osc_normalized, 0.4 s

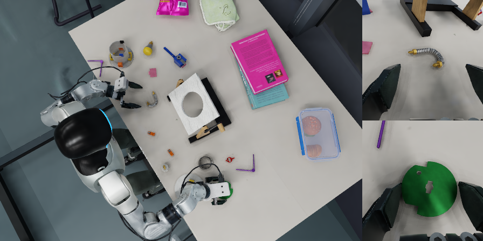R 306 -329 12, 64 -32 -70, -44 -90 0, 70. L 217 161 38, 75 -55 -37, -51 -83 21, 83. Camera 157 -260 1229, 12 20 -97, 85 -53 0

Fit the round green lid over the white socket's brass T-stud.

[-0.052, 0.038, 0.215, -0.042, -0.195, 0.216, -0.40, 0.000, 0.000, 0.000, 0.000, 0.000, 0.000, -1.00]
